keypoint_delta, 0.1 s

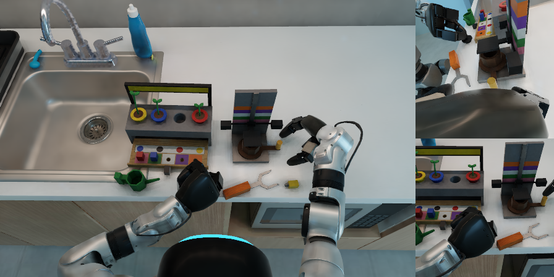R 184 676 379, -87 48 -14, -1 27 96, 91, tips -44 28 119, -48 130 116, -61 44 48. L -39 688 300, -12 76 63, 98 -2 21, 15, tips 37 77 120, 38 97 115, 60 45 47. Camera 722, -2 86 51, 100 2 0

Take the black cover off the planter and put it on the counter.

R500500500500499495500502505t500500500i500499500 L500500500516500503484500496t500500500i500501500
